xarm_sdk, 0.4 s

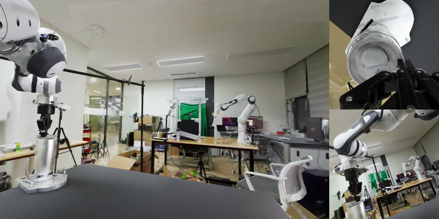R 490 586 282, 0 0 -100, -67 -74 0, 4. Camera 94 -334 383, 91 41 7, 41 -91 2
arm.set_servo_cartesian([489.8, 585.9, 282.2, -179.9, 0.0, -42.1])
arm.set_gripper_position(39)

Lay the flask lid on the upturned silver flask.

arm.set_servo_cartesian([490.3, 585.3, 281.1, -179.9, -0.1, -42.1])
arm.set_gripper_position(193)
